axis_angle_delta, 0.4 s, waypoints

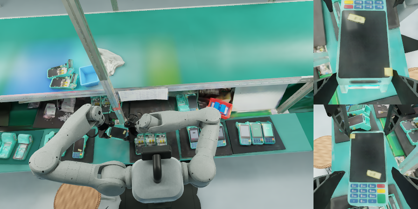R 298 187 214, 12 66 -74, 98 -21 -2, 81. L 318 278 191, -5 -19 -98, -98 20 1, 76. Camera -132 -7 1327, 48 -2 -88, -7 -100 -2

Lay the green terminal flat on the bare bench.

right position: -0.1 -0.7 0.9; rotation: -0.18 -0.92 0.34 0.3; gripper: 8.2
left position: 0.0 0.0 0.0; rotation: -0.31 -0.94 0.14 0.1; gripper: 5.5
